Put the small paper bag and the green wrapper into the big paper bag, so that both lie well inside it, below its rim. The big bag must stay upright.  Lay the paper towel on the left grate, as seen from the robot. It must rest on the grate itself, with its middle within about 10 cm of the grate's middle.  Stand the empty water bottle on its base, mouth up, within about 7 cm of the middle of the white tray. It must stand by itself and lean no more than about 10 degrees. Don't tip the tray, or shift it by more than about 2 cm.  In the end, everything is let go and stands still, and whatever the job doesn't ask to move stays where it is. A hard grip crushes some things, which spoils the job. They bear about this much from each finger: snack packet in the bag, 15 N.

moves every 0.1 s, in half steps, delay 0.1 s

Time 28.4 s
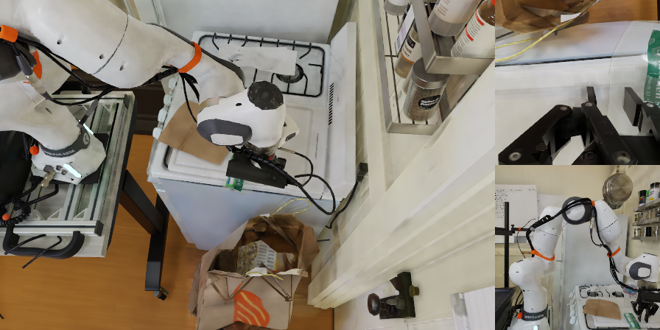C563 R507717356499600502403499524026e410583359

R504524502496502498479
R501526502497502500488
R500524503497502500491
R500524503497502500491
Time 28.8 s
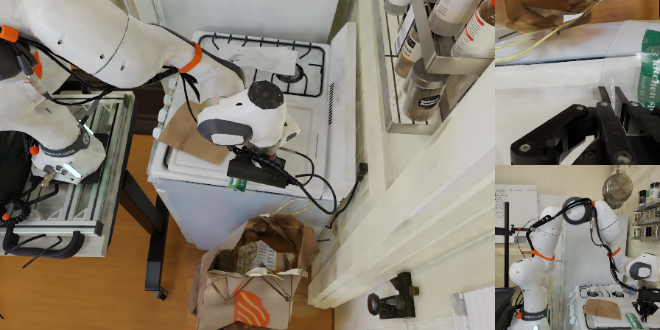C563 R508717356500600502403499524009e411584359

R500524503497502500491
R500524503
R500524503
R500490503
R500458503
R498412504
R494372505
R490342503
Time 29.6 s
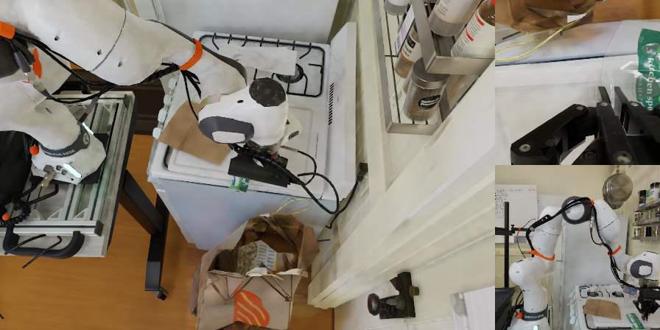C563 R509712355500600502403500525009e409582360

R486328502
R485340473497516503491
R488356448498532501491
R495404407498558501491
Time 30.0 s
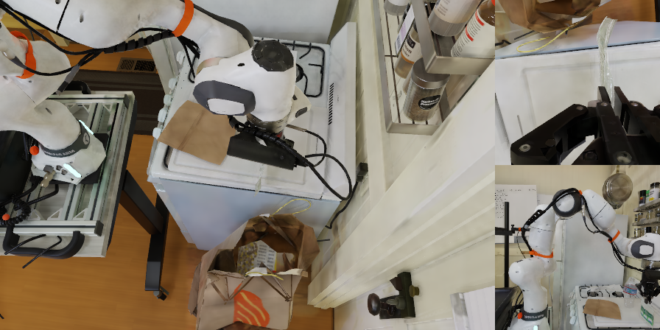C563 R510689353501600501404501529009e401577366

R504448374500578503491
R511486358503590503491
R519508351503596503491
R525532356503594503491
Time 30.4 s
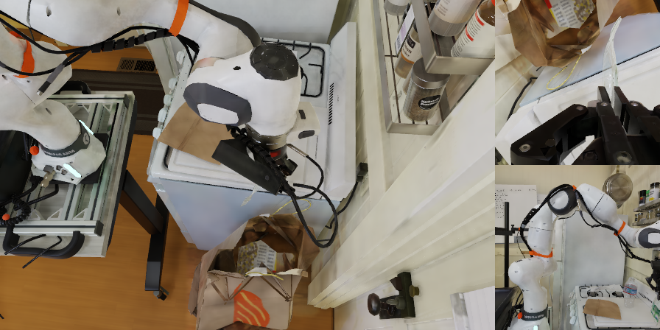C563 R511678334502600499421502561009e399577364

R529546363501590504491
R527578389501574504491
R523602413500558506491
R522624448498536504491
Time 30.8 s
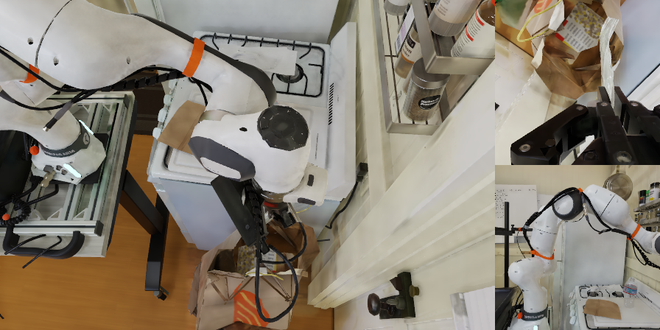C563 R513686314501600502454499589009e406582355

R519634473497522503491
R517638489494512502491
R513636497493508501491
R510634499493504501491
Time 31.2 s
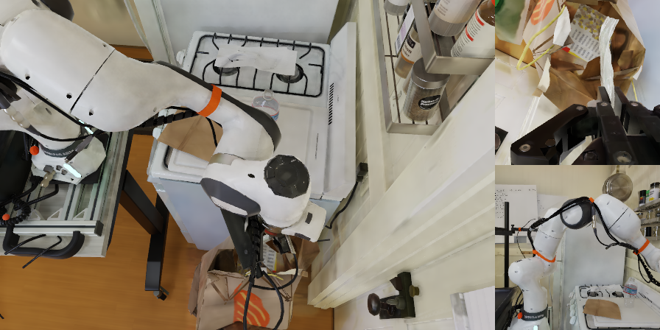C563 R515706308500600503464497593009e413590348

R506634500493504501491
R502636499493502501491
R499636498493502501491
R500624500494502500491
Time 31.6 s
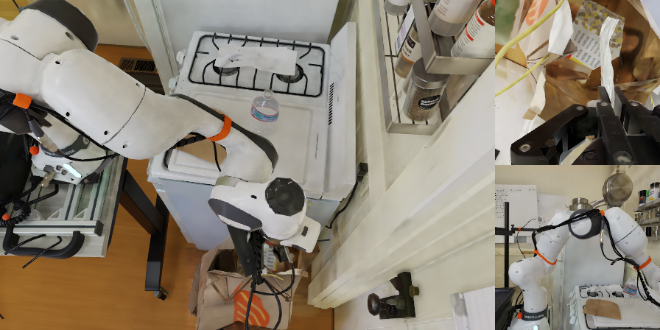C563 R515726308500600503464498593009e420599343

R503612500
R504586499494502500491
R509566498493502501491
R506544513493502501491
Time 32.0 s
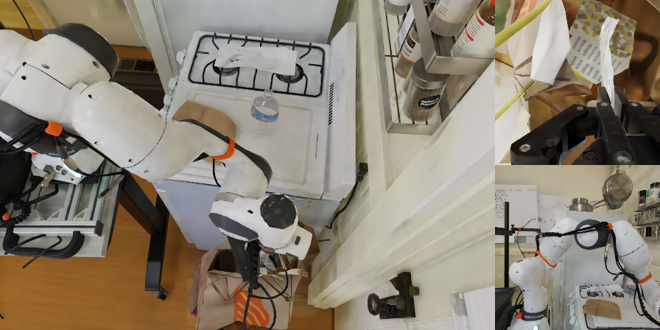C563 R514743308500600503464497593009e426607340

R503530531493502501491
R497522549494502500491
R490520560494502500491
R483526561494502502491
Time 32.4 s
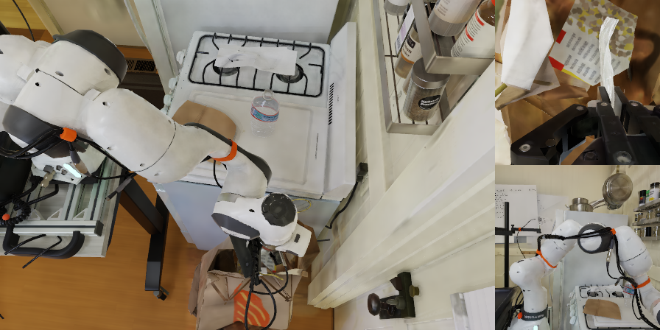C563 R515749312501600503465498593009e428610341

R478532558494502502491
R481540539493502501491
R484548524494502500491
R488538510494502500525
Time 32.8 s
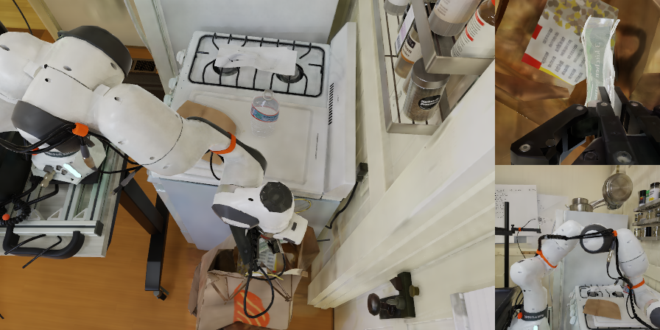C563 R514754320500600503465498593009e430610343

R491524505494502500525
R494510502494502500524
R497502503494502500516
R498498504494502500507
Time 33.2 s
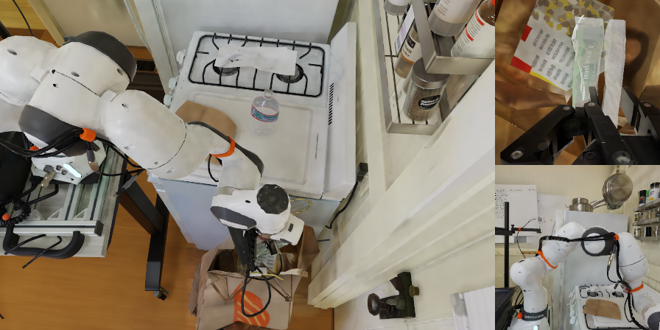C563 R513758320500600502465498594031e431612343

R498498504
R497498505
R495498507
R493498504
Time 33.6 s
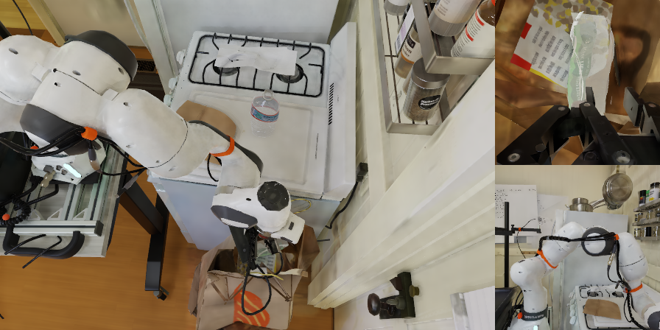C563 R513758321500600501465500594034e431612343

R493496501
R493496498
R496494498
R497494500
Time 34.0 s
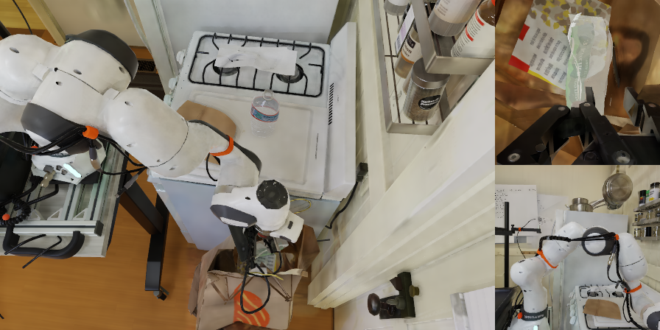C563 R513759321500600500466500594034e432612344

R498494501
R498496501
hold
hold
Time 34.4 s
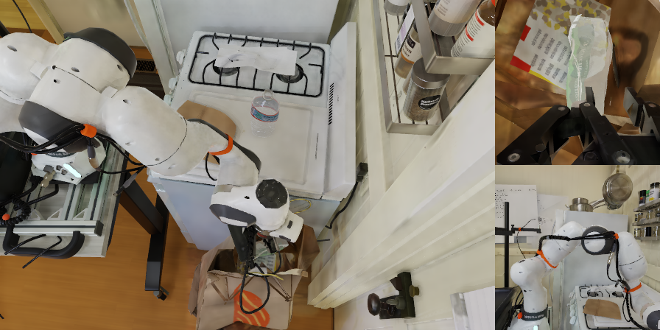C563 R513758321500600500466500594034e431611344

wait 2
R501464502
R501426502
R501376502
R494338505
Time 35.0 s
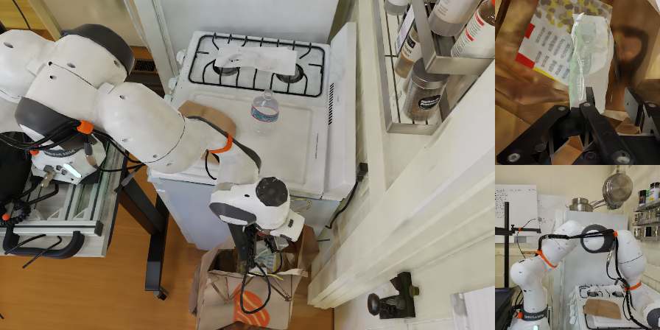C563 R514753320501600499465502594034e429608345

R489316509
R485310510505500503500
R482314513507500502500
R482320515508498504500
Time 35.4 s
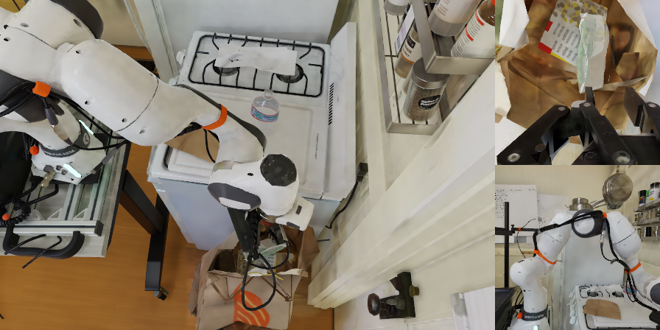C563 R515727319501600497467503594034e421595349

R475326521508498504500
R473330527508500501500
R447358558508510501500
R420386585508520501500
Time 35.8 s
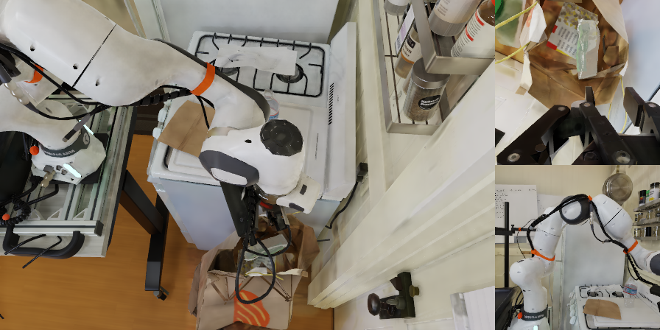C563 R513700320500600497469503595034e409584357

R388432612508530501500
R371464629506536500500
R362484637506540500500
R361490640503542497500
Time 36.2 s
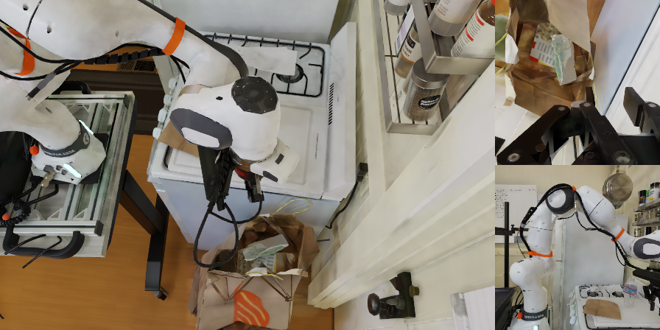C563 R499690334499600499482501598034e395575368

R376494645502544496500
R390494649500544494500
R418496660499544493500
R441500669499542493500
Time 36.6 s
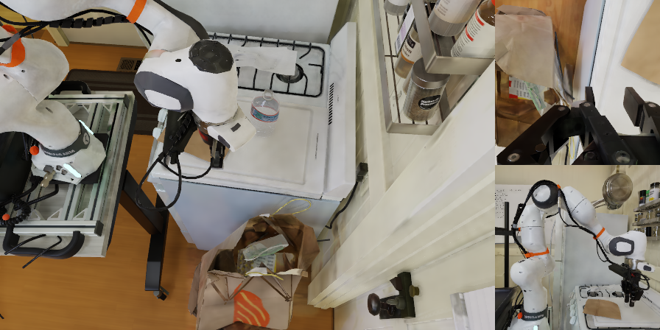C563 R480690355497600500505500600034e379570381

R466504674499540493500
R484508678502538493500
R498510679502536493500
R504512679503536495500
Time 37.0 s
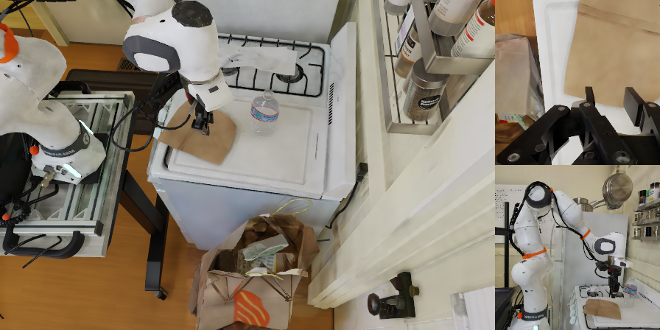C563 R473692381498600498525503597034e369570390

R507510664505532496500
R510508648507528496500
R514504603509520498500
R518500566509512498500
